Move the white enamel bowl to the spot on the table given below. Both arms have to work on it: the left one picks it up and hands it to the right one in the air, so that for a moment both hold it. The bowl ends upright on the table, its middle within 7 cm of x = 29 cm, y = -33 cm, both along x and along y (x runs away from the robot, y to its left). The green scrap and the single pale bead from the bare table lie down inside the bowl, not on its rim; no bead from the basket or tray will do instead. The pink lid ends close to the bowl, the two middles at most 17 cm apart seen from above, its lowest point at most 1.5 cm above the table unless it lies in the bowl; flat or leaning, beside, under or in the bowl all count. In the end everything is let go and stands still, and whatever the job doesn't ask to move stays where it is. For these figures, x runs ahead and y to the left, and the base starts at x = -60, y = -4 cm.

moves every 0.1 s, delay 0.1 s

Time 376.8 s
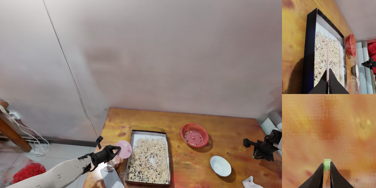C542 R669704343497600502549500587010e659588254 L474695350572538558549413496002e384614244 E500542

R477496494502510502500 L538501488
R477500491502510502500 L538501487
R476501492502510502500 L537501488499501500500e514516495
R477500493502509502500 L534501489e514516495
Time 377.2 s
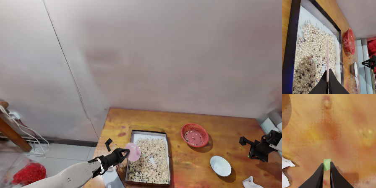C542 R660703341495600506561498579010e662586250 L488695346572538557549413496002e388618244 E500542

R477501493502509502500 L536502487
R476501493502510502500 L538503485
R477501492501509502500 L536501488
R477501492501509502500e501506488 L537500489499500500500
